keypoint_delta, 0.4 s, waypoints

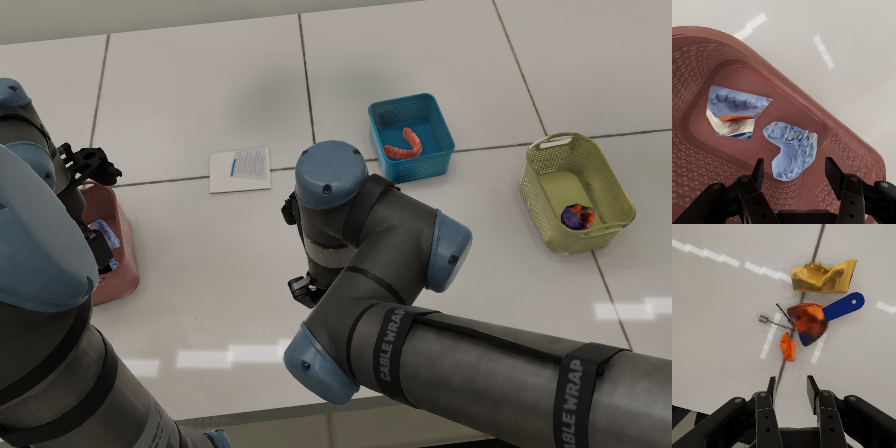R -27 775 356, 0 100 0, 92 0 38, 38. L -431 802 435, 7 97 -25, 82 -19 -53, 70. Camera 855, -3 85 53, 100 4 0

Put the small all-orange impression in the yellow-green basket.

R493551515496499499504499502 L499432502493508518500498515
